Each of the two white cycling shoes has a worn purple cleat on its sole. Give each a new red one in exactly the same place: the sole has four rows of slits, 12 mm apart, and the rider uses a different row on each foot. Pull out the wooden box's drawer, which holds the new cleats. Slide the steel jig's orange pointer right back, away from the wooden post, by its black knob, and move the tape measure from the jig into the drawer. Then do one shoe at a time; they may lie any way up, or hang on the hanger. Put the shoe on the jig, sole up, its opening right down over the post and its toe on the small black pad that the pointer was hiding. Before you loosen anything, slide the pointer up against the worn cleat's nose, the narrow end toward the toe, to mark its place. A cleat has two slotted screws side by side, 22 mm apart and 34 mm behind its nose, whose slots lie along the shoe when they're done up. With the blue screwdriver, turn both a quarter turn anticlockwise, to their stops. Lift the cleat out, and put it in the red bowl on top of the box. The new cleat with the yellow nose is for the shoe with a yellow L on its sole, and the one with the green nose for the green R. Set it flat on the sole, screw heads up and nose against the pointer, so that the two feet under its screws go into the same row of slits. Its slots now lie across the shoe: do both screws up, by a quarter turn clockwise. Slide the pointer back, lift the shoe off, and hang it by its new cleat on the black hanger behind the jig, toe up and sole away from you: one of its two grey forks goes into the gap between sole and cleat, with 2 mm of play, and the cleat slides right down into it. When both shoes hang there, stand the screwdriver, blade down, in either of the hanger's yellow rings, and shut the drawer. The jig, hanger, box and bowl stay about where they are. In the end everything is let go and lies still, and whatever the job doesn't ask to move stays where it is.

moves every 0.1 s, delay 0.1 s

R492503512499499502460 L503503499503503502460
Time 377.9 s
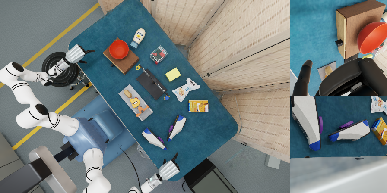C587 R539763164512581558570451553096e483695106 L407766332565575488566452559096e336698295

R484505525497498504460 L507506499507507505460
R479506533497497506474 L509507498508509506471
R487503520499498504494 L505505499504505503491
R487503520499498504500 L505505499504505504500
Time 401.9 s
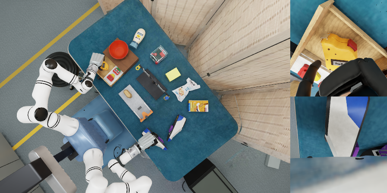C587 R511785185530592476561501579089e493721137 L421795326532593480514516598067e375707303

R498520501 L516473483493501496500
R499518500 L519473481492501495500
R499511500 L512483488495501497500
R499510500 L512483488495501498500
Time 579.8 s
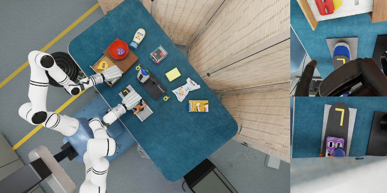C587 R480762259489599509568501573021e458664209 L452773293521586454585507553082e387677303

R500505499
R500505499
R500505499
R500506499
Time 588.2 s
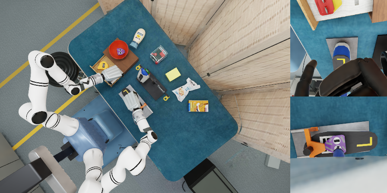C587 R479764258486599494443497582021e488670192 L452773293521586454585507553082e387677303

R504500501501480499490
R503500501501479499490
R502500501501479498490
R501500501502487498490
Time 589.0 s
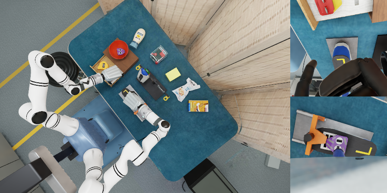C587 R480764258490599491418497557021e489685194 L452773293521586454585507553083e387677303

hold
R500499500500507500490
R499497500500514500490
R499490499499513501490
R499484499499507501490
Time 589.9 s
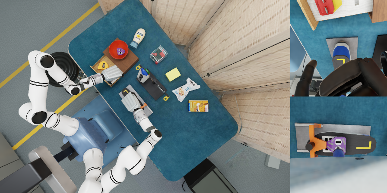C587 R478761256490599495437498577021e487668192 L452773293521586454585507553083e387677303

R493497492499521502490
R495498494499521502490
R496498497499521503490
R496499499499521503490
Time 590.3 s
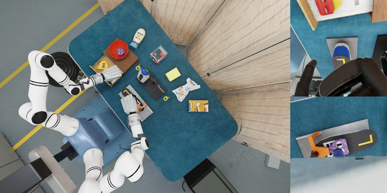C587 R477760254489599498462497592021e485661189 L452773293521586454585507553083e387677303

R497499500499521502490
R496500500499520503490
R495500500499520503490
R497500500499520502490
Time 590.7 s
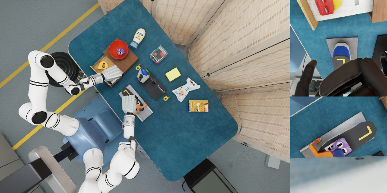C587 R477760254486599501491498600021e481659193 L452773293521586454585507553083e387677303

R497500501500519503490
R499501501500519504490
R500501501499519505490
R501500501499519505490
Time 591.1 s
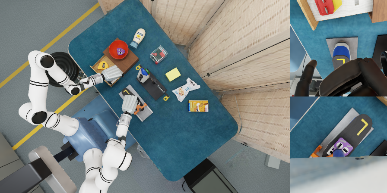C587 R477761254483598504519499598021e474660199 L452773293521586454585507553083e387677303

R502500501499518507490
R504500501500518508490
R506501500501517509490
R507500500502516510490
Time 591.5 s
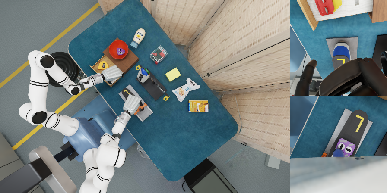C587 R478762253474596508544504590021e469658202 L452773293521586454585507553083e387677303

R508501498502515511490
R509500499502513510490
R508500499502510508490
R507500499502510508490
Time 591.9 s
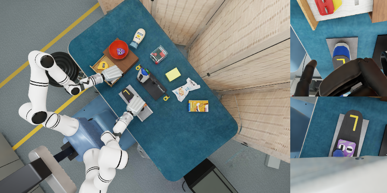C587 R481763252463592516559510580021e471658200 L452773293521586454585507553083e387677303

R508501498502511508490
R508500499502511508490
R505499500501506505490
R503498501
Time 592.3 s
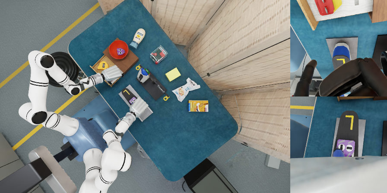C587 R483764251456587523568515572021e474658198 L452773293521586454585507553083e387677303

R502498502
R501498502
R501498502
R501498501
R501498501
hold
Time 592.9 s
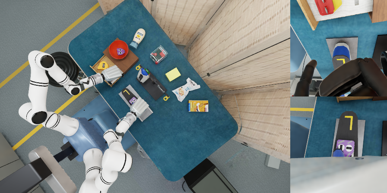C587 R483764251456586524568515571021e474658198 L452773293521586454585507553083e387677303

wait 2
R497498504500502494490
R494496508499504487490
R485497508496501483490
R482498506494500483490
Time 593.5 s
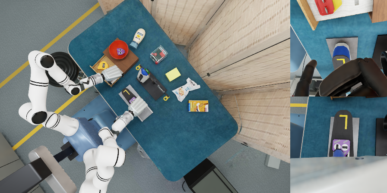C587 R483762253468591524573508568021e466659203 L452773293521586454585507553083e387677303

R483500505495500484490
R486501505496499487490
R491502502497499492490
R494502502499500495490
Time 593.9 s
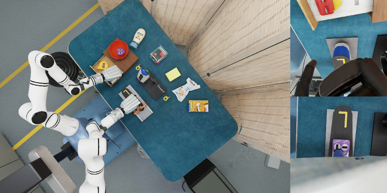C587 R477761255487598517573498568021e450663211 L452773293521586454585507553083e387677303

R496502501499500495490
R496503501499499497490
R498503500
R500503499
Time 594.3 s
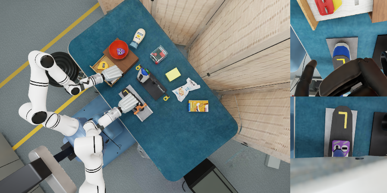C587 R476762256492598516573495568021e446665212 L452773293521586454585507553083e387677303

R500503499
R500504500
R500504500
R501504500
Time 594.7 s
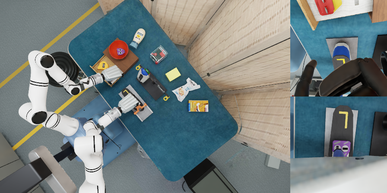C587 R476763255492598516573495568021e445666212 L452773293521586454585507553083e387677303

R501504499
R501505499
R500506500
R500504500
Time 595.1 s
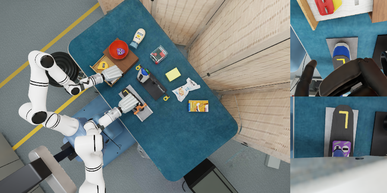C587 R476764255492598516573495568021e445667213 L452773293521586454585507553083e387677303

hold
hold
hold
R501501499499492499490
R501500499500484499490
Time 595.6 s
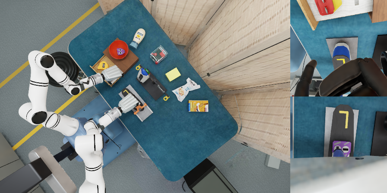C587 R476765256492598516571495570021e446667213 L452773293521586454585507553083e387677303

R501501497499480500490
R501500497499479500490
R501500496499480500490
R501500496499480499490
